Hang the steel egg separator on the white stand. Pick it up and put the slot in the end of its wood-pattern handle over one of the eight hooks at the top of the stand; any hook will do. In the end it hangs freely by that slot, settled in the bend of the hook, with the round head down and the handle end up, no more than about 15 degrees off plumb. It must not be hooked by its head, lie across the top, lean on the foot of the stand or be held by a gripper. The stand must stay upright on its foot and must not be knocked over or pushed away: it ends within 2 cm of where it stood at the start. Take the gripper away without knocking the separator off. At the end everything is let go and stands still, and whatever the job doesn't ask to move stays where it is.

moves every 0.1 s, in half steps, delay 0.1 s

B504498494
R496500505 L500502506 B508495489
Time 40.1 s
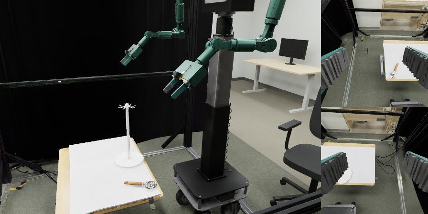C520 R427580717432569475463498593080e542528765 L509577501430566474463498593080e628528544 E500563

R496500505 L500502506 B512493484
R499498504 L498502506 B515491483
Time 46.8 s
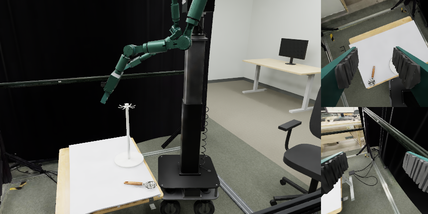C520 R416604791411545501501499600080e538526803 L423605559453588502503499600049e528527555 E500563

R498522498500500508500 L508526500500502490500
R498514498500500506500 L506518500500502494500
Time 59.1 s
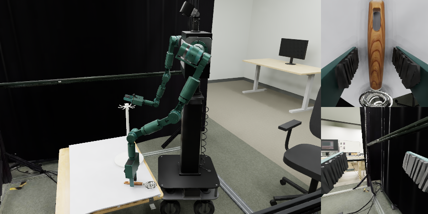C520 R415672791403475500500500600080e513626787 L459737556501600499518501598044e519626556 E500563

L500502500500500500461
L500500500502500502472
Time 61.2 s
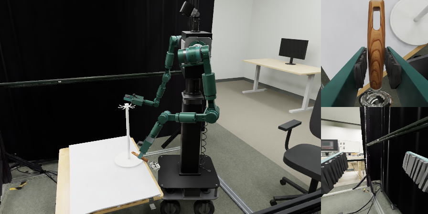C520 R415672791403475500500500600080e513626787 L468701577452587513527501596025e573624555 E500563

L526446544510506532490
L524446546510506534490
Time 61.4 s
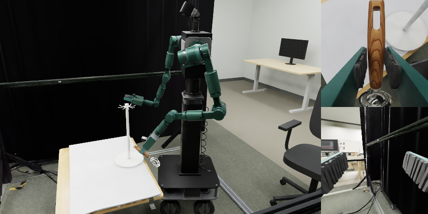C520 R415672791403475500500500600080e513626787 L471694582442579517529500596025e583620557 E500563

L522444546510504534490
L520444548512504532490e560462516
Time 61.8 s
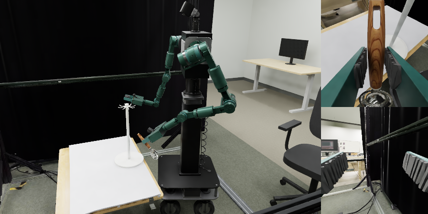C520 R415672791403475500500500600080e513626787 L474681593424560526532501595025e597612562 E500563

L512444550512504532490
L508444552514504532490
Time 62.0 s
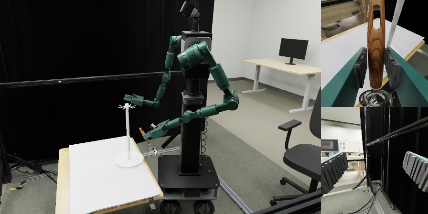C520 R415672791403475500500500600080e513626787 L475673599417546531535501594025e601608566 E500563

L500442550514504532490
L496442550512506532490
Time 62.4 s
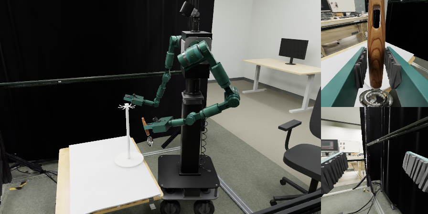C520 R415672791403475500500500600080e513626787 L475663608411526536538501593025e602607570 E500563

L466440538516504534490
L460438532514504534490
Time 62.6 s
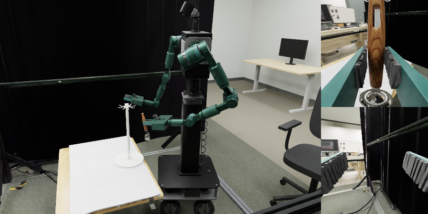C520 R415672791403475500500500600080e513626787 L473657613409513539539500592025e600609571 E500563

L474464516508502518490
L492492504e490508490
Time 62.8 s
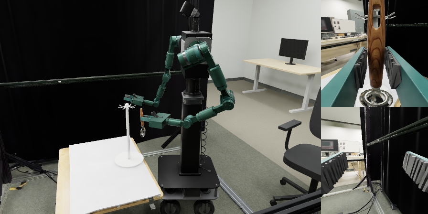C520 R415672791403475500500500600080e513626787 L469651616408501540540501592025e596612571 E500563

hold
hold
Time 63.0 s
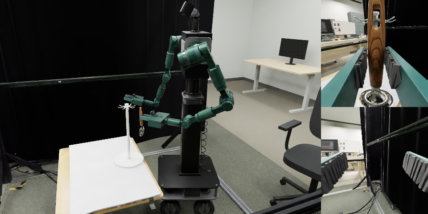C520 R415672791403475500500500600080e513626787 L468651616409500541541500591025e595613571 E500563

hold
hold
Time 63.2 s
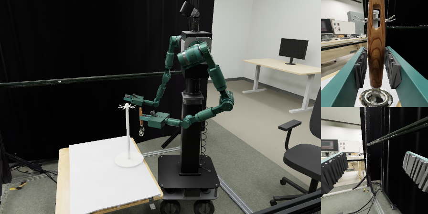C520 R415672791403475500500500600080e513626787 L468651616409501541541500591025e595613570 E500563

L480488508
L460476514
L470482512
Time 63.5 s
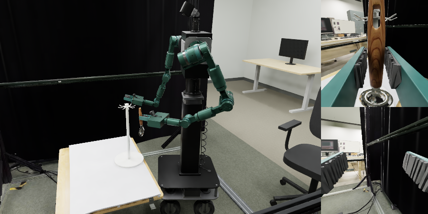C520 R415672791403475500500500600080e513626787 L466650617409502541541500591025e594613571 E500563

L486494506
L492500504
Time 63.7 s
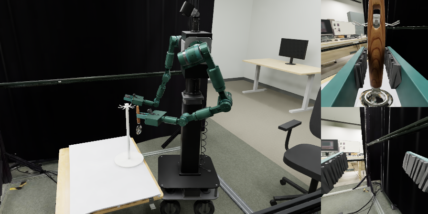C520 R415672791403475500500500600080e513626787 L463648618409501541541501591025e593615571 E500563

L492502504
L492502504e490508486
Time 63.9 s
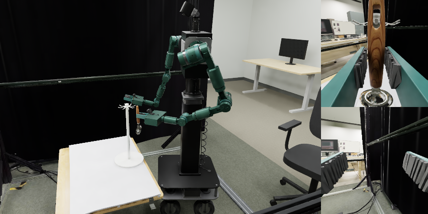C520 R415672791403475500500500600080e513626787 L462648618409501541541501591025e592615571 E500563

L492500504e490508484
L492502504
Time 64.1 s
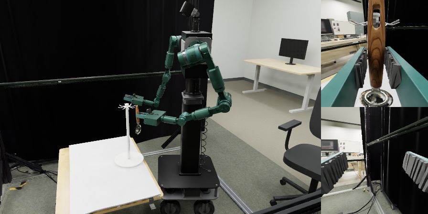C520 R415672791403475500500500600080e513626787 L461648619409502541541500591025e591616571 E500563

L492500504
L494502502
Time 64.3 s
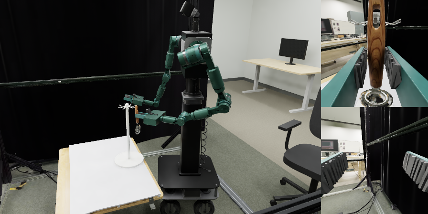C520 R415672791403475500500500600080e513626787 L461648619409501541541500591025e591616570 E500563

hold
hold
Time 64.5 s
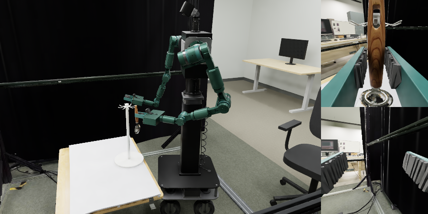C520 R415672791403475500500500600080e513626787 L460648619409501541541500591025e590616570 E500563

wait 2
L496500502
L492500504
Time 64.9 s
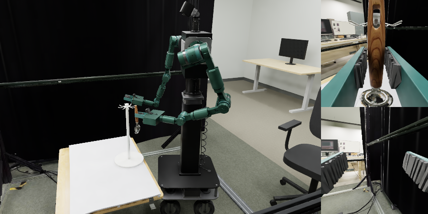C520 R415672791403475500500500600080e513626787 L460648619409501540540500591025e590616570 E500563

L488502506
L488502506
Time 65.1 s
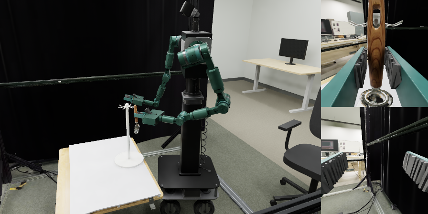C520 R415672791403475500500500600080e513626787 L459647620409500541541500591025e589617571 E500563

L490500504
L490500504
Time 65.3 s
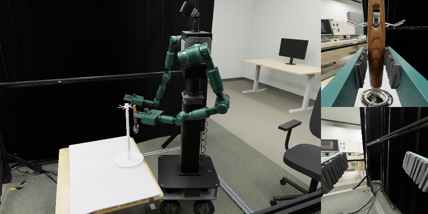C520 R415672791403475500500500600080e513626787 L458647620409500541541500591025e588617571 E500563

L492502504
L496502502e492506488
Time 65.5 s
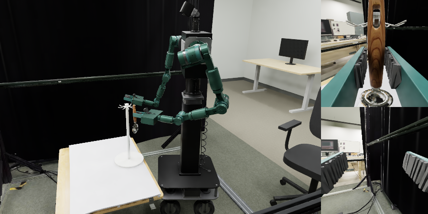C520 R415672791403475500500500600080e513626787 L457647621409500541541500591025e588618571 E500563

L496504502e492506486
L494506502
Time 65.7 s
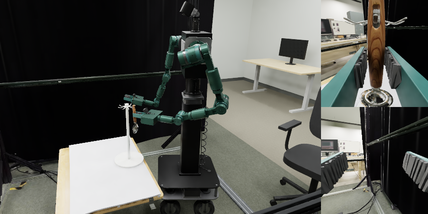C520 R415672791403475500500500600080e513626787 L456648621409501541541500591025e587618571 E500563

L494506502
L494506502
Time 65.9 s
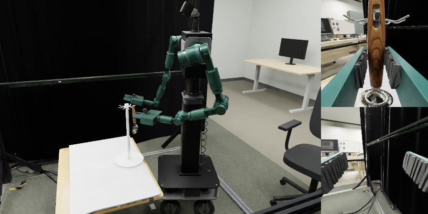C520 R415672791403475500500500600080e513626787 L456648621409501540540500591025e586619570 E500563

L494508502
L494508502
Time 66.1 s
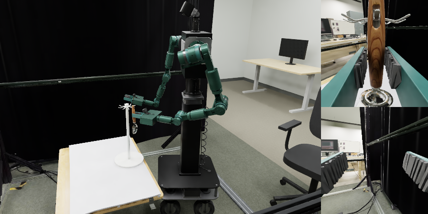C520 R415672791403475500500500600080e513626787 L455649622409501541541500591025e585619570 E500563

L496506502
L498506502
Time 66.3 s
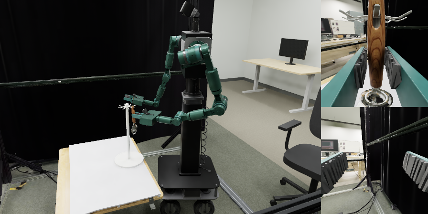C520 R415672791403475500500500600080e513626787 L455649622409501541541500591025e585619571 E500563

L498508502e490506484
L498506500e490506482
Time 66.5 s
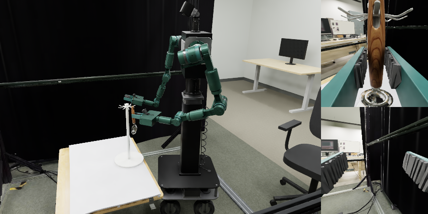C520 R415672791403475500500500600080e513626787 L454651622409501540540500591025e584620570 E500563

hold
hold
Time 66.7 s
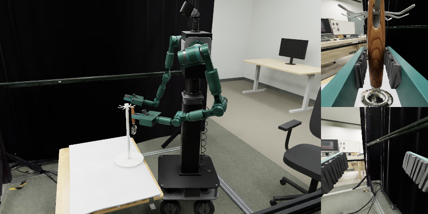C520 R415672791403475500500500600080e513626787 L454651622409501540540500591025e583620569 E500563

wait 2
L500502500500500500524
L500502500500500500524
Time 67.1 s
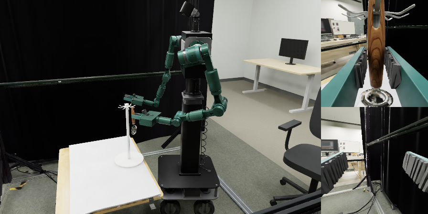C520 R415672791403475500500500600080e513626787 L454651622409501540540500591026e583620569 E500563

L500502500500500500520
L500500500500500500508
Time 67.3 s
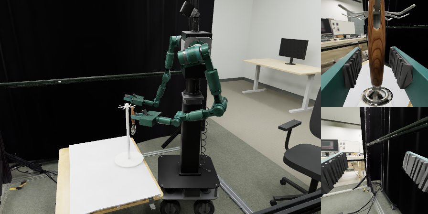C520 R415672791403475500500500600080e513626787 L454651622409501540540500591048e583620569 E500563

hold
hold
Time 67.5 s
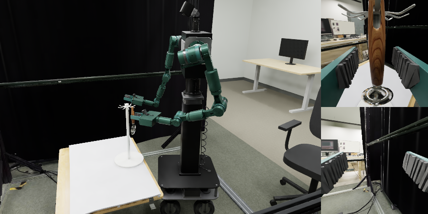C520 R415672791403475500500500600080e513626787 L454651622409501540540500591048e584620568 E500563

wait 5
L520490492
L538476482
L558466474
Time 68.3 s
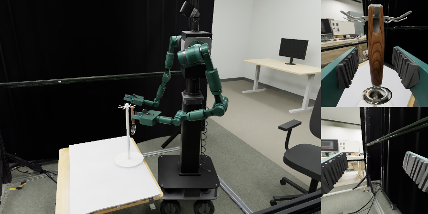C520 R415672791403475500500500600080e513626787 L457648620409500540540500591048e587618567 E500563

L570458468
L576456466
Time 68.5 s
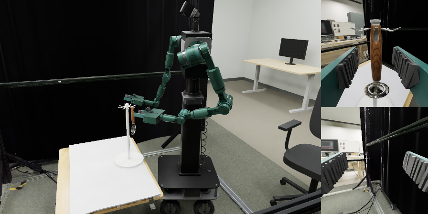C520 R415672791403475500500500600080e513626787 L462644618409500540540500591048e592615565 E500563

L576456466
L544476482
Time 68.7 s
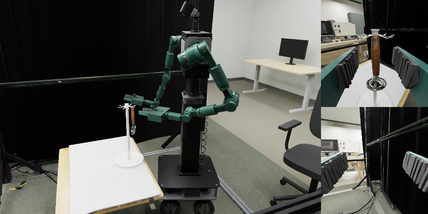C520 R415672791403475500500500600080e513626787 L470639615409500541541500591048e599609562 E500563

L514498496
hold
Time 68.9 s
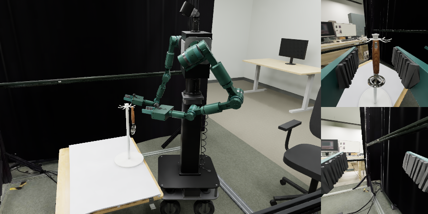C520 R415672791403475500500500600080e513626787 L474636613408500540540500592048e603606560 E500563

hold
hold
